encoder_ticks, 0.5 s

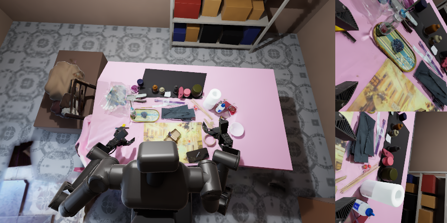R joints 26 -11 -31 -155 -3 71 42, 371 -326 249, 78 23 -58, 27 -96 -1, 108. L joints 49 44 9 -142 8 41 -17, 281 251 96, 57 -32 -76, -65 -73 -18, 101. Camera 45 -43 1295, 33 2 -94, 6 -100 0
2344,1919,1694,285,2013,2851,2526,108,2609,2546,2154,434,2142,2511,1857,101

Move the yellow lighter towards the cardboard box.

2344,1919,1694,285,2013,2851,2526,108,2379,2853,1987,554,2070,2491,1656,102
